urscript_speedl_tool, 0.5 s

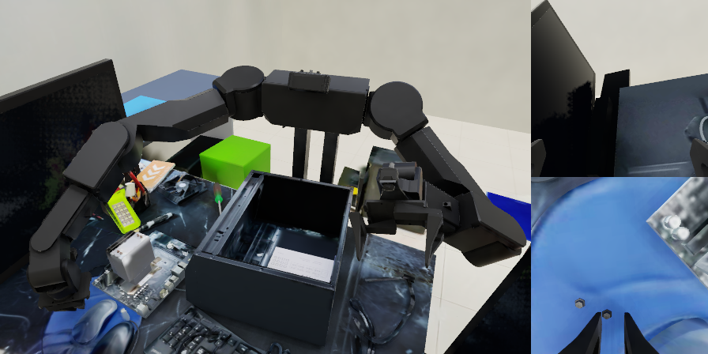R -460 727 503, -5 98 19, 96 0 26, 15. L 203 411 375, -32 28 -91, -87 29 39, 99. Base. Camera 744, 0 56 83, 100 0 0

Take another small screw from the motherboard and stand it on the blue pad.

speedl(in_tool([0.088, 0.009, -0.095, 0.00, 0.00, 0.02]), a=5) # right
rq_move(217) # right
speedl(in_tool([0.000, 0.000, 0.000, 0.00, 0.00, 0.00]), a=5) # left
rq_move(2) # left
set_base([0.000, 0.000, 0.007])
